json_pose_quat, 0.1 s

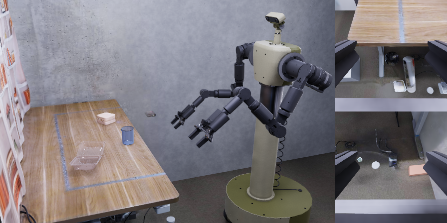R 595 -411 -108, 73 1 -68, 1 -100 -1, 78. L 711 453 167, 76 7 -64, 10 -99 1, 78. Base. Camera 1164 1863 863, -21 -92 -34, -97 23 0
{"right": {"position": [0.595, -0.411, -0.108], "rotation": [0.005, -0.917, -0.003, -0.399], "gripper": 0.078}, "left": {"position": [0.711, 0.453, 0.167], "rotation": [0.019, -0.905, -0.047, -0.422], "gripper": 0.078}, "base": [0.000, 0.000, 0.000]}

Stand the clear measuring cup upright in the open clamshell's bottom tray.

{"base": [0.010, 0.000, -0.015]}
